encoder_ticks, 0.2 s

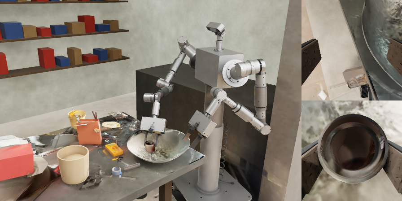R joints 151 -119 -102 -48 21 59 -10, 502 184 46, 34 49 -80, 82 -57 0, 57. L joints 93 112 -86 -135 7 93 -12, 377 438 167, 58 -1 -82, 0 -100 1, 78. Camera 1018 1616 884, -32 -88 -34, -94 34 0
3768,698,887,1500,2289,2724,1939,57,3104,3325,1066,507,2123,3108,1910,78

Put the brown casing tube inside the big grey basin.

3767,698,886,1501,2289,2722,1938,78,3108,3325,1064,507,2121,3105,1912,78
